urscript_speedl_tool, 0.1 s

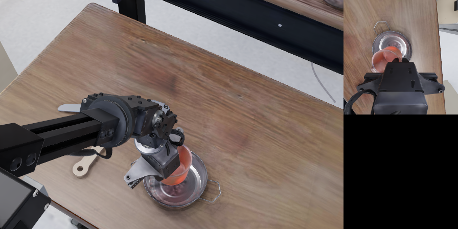R -19 551 257, 8 100 5, -71 10 -70, 7. Camera 635, 0 84 54, 100 0 0

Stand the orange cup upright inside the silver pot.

speedl(in_tool([0.005, 0.000, 0.065, 0.03, -0.01, -0.01]), a=5)
rq_move(255)
